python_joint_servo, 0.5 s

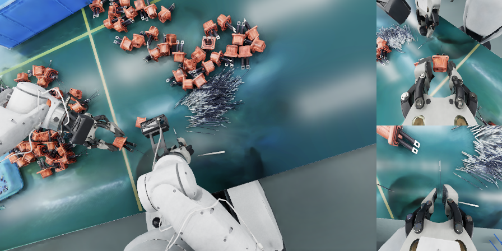R joints -106 -84 62 -123 -100 26 79, 253 -101 30, 35 5 -94, 4 -100 -4, 13. L joints 7 -78 43 -46 87 -42 77, 325 50 91, -62 -62 -48, -71 71 0, 34. Camera 209 -269 713, 14 17 -98, -32 -93 -21
right.servo_j([-1.846, -1.460, 1.074, -2.147, -1.742, 0.452, 1.386])
right.gripper.move(0.013)
left.servo_j([0.125, -1.356, 0.754, -0.806, 1.512, -0.726, 1.343])
left.gripper.move(0.034)

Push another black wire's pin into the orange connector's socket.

right.servo_j([-1.860, -1.498, 1.101, -2.093, -1.750, 0.411, 1.334])
right.gripper.move(0.012)
left.gripper.move(0.000)
